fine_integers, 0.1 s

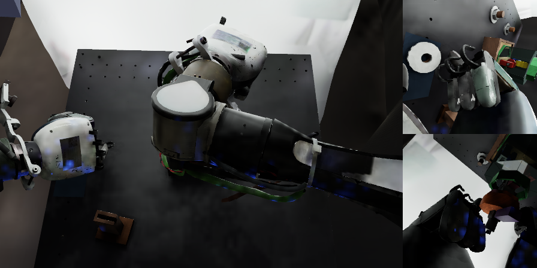R 517 -16 178, 46 58 -68, -79 61 -1, 54, tips 39 111 69, 42 30 76, 23 74 2, 36 73 -13, 47 71 -29. L 488 210 37, 20 7 -98, 33 -94 0, 61, tips 33 -116 79, 31 -28 82, 25 -73 17, 41 -70 5, 56 -67 -8. Camera 165 -14 701, 46 -1 -89, -2 -100 0
51697,-1615,17778,-10414,21145,4454,5446,3854,11053,6878,4172,2959,7574,2275,7415,190,3588,7299,-1296,4719,7088,-2898,48816,21005,3700,-30471,-5128,-3313,6070,3278,-11553,7908,3055,-2830,8237,2545,-7315,1677,4073,-6975,479,5644,-6670,-756

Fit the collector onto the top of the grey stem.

51599,-1734,17377,-10425,21140,4463,1040,3851,11087,6879,4173,2968,7572,2276,7415,190,3588,7299,-1296,4719,7088,-2898,48819,21006,3706,-30471,-5127,-3314,6600,3278,-11528,7909,3059,-2851,8233,2548,-7316,1681,4073,-6975,480,5646,-6670,-753
